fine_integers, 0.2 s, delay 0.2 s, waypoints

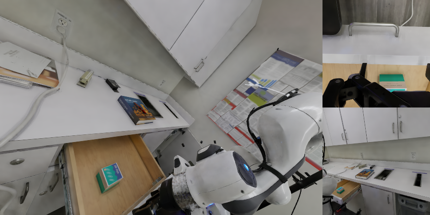R 218 395 -31, 20 -1 -98, 0 100 -1, 88. Camera 241 692 356, 46 -84 -29, -59 -53 60
21797,39528,-3146,5,29409,-171,8798

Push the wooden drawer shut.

17712,37092,-5053,229,29169,-93,8800
